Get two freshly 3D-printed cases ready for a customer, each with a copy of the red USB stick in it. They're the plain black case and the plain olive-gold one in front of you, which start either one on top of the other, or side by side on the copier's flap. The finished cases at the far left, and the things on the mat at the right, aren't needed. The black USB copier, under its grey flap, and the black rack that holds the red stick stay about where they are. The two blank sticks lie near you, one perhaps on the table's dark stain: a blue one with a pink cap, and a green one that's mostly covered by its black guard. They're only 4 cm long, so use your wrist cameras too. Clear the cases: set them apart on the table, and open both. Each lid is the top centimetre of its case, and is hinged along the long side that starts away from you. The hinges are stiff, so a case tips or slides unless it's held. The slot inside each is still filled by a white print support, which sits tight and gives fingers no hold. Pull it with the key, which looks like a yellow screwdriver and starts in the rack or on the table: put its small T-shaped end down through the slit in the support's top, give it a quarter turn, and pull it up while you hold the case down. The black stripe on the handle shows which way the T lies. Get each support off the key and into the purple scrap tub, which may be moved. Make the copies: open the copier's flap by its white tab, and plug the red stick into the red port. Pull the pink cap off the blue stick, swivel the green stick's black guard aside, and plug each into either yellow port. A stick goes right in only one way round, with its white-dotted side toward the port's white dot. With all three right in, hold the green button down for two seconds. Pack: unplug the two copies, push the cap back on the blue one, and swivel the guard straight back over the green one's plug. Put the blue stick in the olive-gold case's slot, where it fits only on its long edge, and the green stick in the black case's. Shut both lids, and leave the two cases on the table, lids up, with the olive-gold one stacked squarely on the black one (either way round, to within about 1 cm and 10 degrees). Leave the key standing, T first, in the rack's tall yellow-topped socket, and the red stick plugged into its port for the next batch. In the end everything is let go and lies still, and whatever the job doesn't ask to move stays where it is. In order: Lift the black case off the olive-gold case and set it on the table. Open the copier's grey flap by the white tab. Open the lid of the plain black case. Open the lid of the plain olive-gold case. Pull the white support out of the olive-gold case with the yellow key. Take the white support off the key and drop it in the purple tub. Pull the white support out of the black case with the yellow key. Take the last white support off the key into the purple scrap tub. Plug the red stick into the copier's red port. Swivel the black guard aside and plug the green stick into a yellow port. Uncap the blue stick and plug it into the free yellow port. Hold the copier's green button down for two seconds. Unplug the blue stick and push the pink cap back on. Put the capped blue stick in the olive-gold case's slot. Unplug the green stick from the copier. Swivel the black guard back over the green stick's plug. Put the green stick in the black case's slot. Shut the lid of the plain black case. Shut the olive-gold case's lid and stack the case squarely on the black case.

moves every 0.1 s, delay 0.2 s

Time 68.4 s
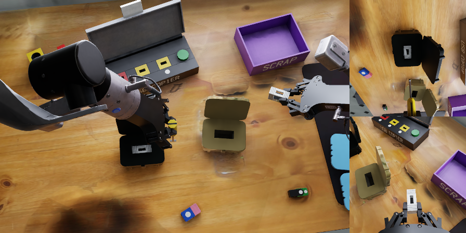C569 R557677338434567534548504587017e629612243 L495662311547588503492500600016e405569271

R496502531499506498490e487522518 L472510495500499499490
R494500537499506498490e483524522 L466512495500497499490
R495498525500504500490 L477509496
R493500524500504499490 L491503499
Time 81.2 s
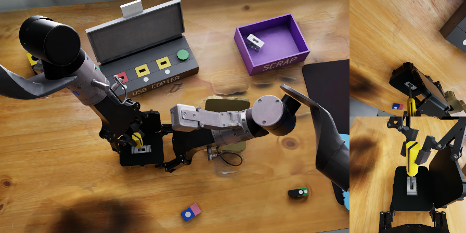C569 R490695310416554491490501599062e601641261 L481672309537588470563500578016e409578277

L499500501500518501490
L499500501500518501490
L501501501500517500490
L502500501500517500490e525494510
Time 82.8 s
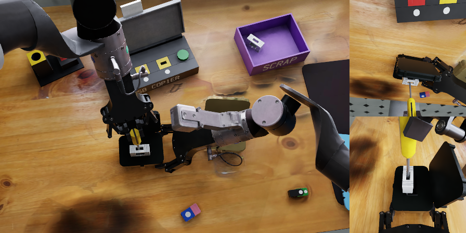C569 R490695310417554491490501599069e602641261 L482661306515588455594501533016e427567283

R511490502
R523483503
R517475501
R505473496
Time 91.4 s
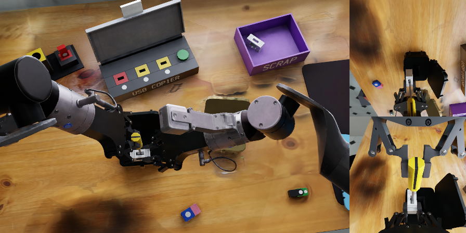C569 R485682304415552491490501600017e604640261 L482659305546588503491501600016e392573259

L501496500500498500490
L501494500500504500490
L500494501501505500490
L500495502
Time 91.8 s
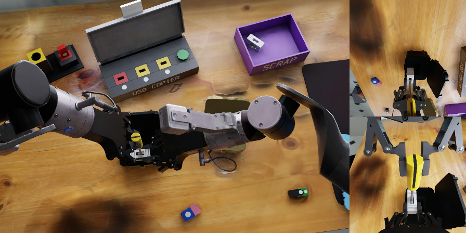C569 R485682304415552491490501600017e604640261 L483658304547588504488502599016e391574258

L500495500
L500495500
L500494500
L500496500
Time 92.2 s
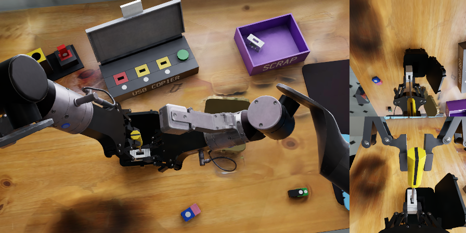C569 R485682304415552491490501600017e604640261 L483656305547588504490500599016e391573257

hold
hold
hold
hold
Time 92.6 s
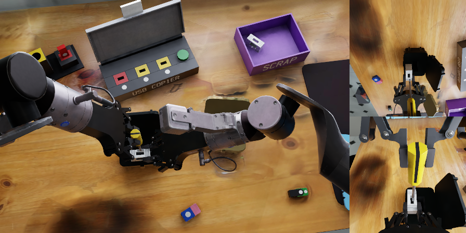C569 R485682304415552491490501600017e604640261 L483655305547588504490501600016e391572257

hold
L500494500
L500488500
R511493507500502498490 L494490507500494500490
R522485515499504497490 L488494512500489500490
R526481521500505498490 L486496514501487500490
R526482521500505498490 L487497513501487500490
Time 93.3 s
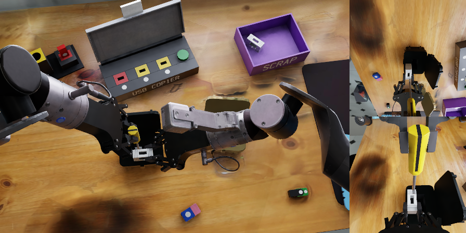C569 R489679306416554492493503600017e606638261 L480651307546588507482502598016e390572255

R527483521500505497490 L487497512500488500490
R526483522501505497490 L487497512500488500490
R526484522500505498490 L486498514501487500490
R527485522500506498490 L486498514501487500490
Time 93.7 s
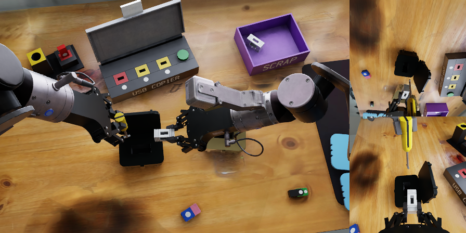C569 R500673314418557498500503600017e611632260 L475650312544588516464502593016e387574252

R528486524500506497490 L486499512500488500490
R528486523500506497490 L486500512500488500490
R528487525500506497490 L486500513500487501490
R527489524500506497490 L486500513500487501490
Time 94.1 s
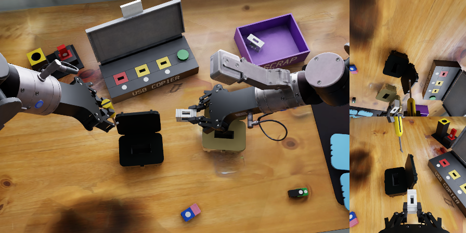C569 R511667323420560503507504600017e615628260 L469649318541588524447501585016e386575250

R527490526500506497490 L486500513500488500490
R527491526500506497490 L486501512500488500490
R528492526500507497490e501496501 L486501512500487500490
R527494526500507496490e500498502 L486501512500487500490
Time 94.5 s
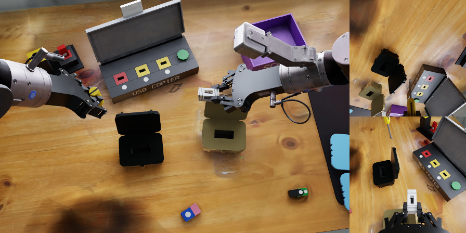C569 R522664332423564509515505599017e617624260 L464649323535588531432501574016e385576249

R527496527499507496490 L485502513500487501490e502493500
R525497527499507497490 L485502513500488501490e503492501
R525499528500507497490 L485501513501488501490
R524503528500507496490 L485502513500487500490
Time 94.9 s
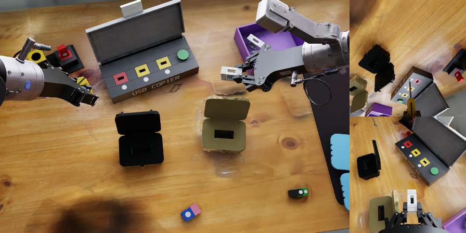C569 R533663343428568515525505597017e617622262 L458649328528588537420501559016e385575248

R524504528500507496490 L485503512500488501490
R522506527499507497490 L485502513500488501490
R522509528499507497490 L486503513500487501490
R521511527499507496490 L485503513500487501490
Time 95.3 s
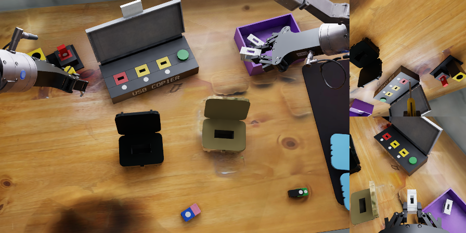C569 R543665354434572522535504594017e615621265 L452649333521589541410501544016e386574249

R519513527499507496490 L486504512500488501490
R517515527499507497490 L485504513500487501490
R516516526500507497490 L485505512500487501490
R515518526500507496490 L485506511500488501490e502505506
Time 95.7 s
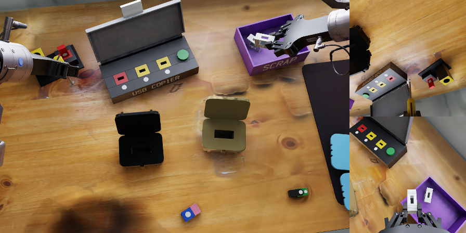C569 R551671365440576527545504589017e611621270 L446650339512588545403501525016e387573251

R514521526499506496490 L485506511500488500490e502506507
R513521525499506497490 L487505512500487500490
R507527514500504498490 L485506513499487501490
R501533504 L485507513499487501490
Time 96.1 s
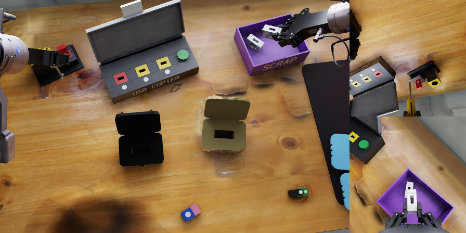C569 R558679375447579531553502585017e605622274 L440651344504588547400501507016e389573254

R499534499 L485507511500488501490
R500519499 L483508512500485501490
R500505499 L480510515499482501490
L481510516499483501490
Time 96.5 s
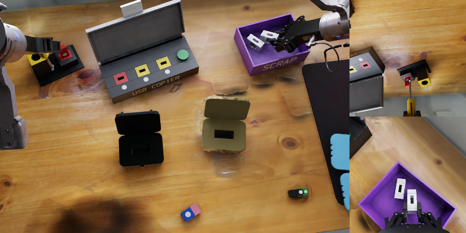C569 R558690376448579532554501584017e602625276 L434653349494588547401501486016e391573258

L483509513500486501490e507508513
L486508510500489501490e505508510
L494506505499494500490
L495504504499495500490
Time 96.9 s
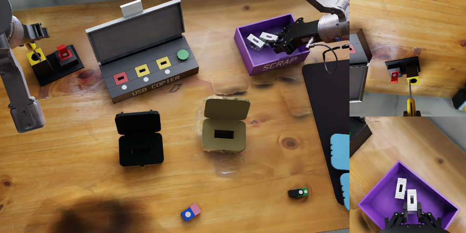C569 R558690376448579532554501584017e601625276 L427656355484588544406500466016e394574263

L493504505500494500490
L493505505500494501490
L494505504499494501490
L495504504500495500490
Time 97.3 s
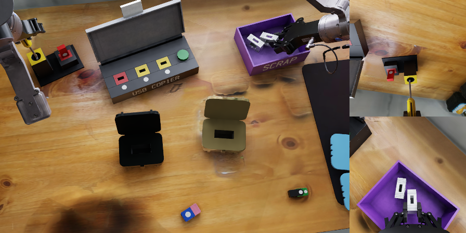C569 R558690376448579532554501584017e602625276 L425657357480588543409500458016e396575265

L495504504500495500490
L495504503499495500490
L497503502
L498502501
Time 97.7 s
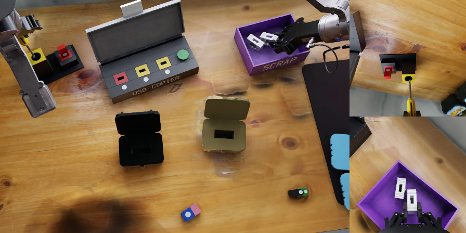C569 R558690376448579532554501584017e602625276 L423658359478589541412500452016e397576267

L499502500
hold
L501502499
L501502499
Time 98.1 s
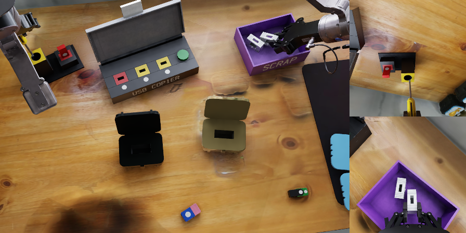C569 R558690376448579532554501584017e602625276 L422658359477589541413500451016e398576268

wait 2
L502503501
L503505502
L503504502
L501504501
L500506501
L500506501
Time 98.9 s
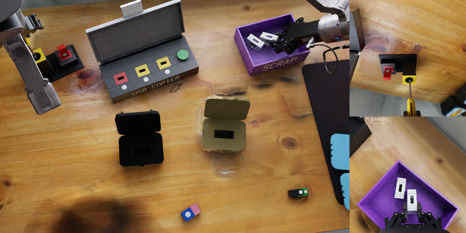C569 R558690376448579532554501584017e602625276 L423660360477589540413500451016e399577269

L500507500
L499507500
L499507500
L499507500
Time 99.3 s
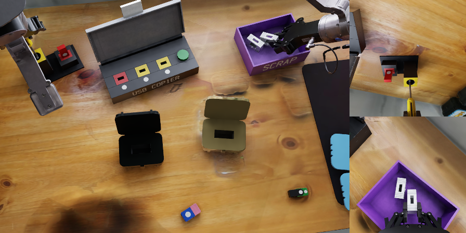C569 R558690376448579532554501584017e602625276 L424662360477589540413500451016e399578269

L499508500
L498507500
L499507500
L499507500
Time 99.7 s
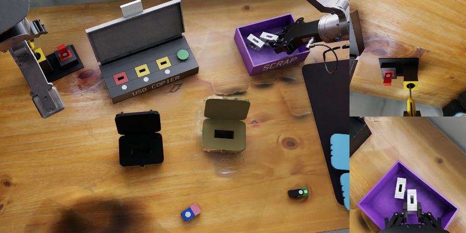C569 R558690376448579532554501584017e602625276 L424664360477589540413500451016e399579270

L499507500
L498507500
L499507500
L499507500
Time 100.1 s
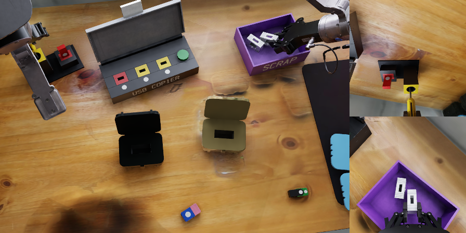C569 R558690376448579532554501584017e602625276 L424667360477589540413500451016e399579270

L499507500
L498508500
L499507500
L499507500
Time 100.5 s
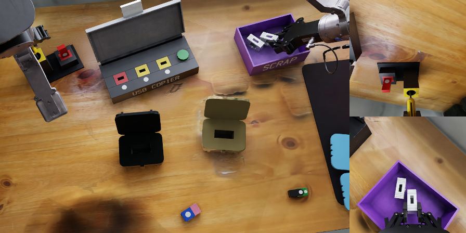C569 R558690376448579532554501584017e602625276 L424669360477589540413500451016e400580271

L499507500
L498507500
L499507500
L499507500
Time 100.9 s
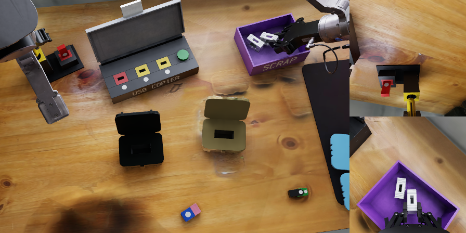C569 R558690376448579532554501584017e602625276 L424672360477589540413500451016e400581271

L499507500
L498507500
L499508500
L499507500
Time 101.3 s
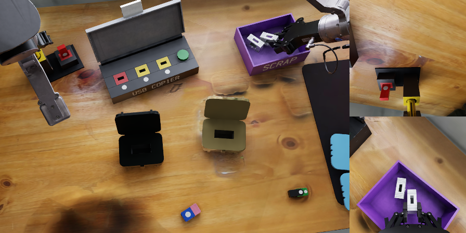C569 R558690376448579532554501584017e602625276 L423674360477589540413500451016e400582272

L499504500
hold
hold
hold
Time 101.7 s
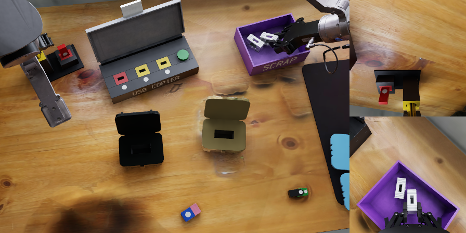C569 R558690376448579532554501584017e602625276 L423675360477589540413500451016e400583272

R500500500500500500515 L499501500501500501517
R500500500500500500515 L499501500501500501517
R500500500500500500512 L501501499500500500514
hold
hold
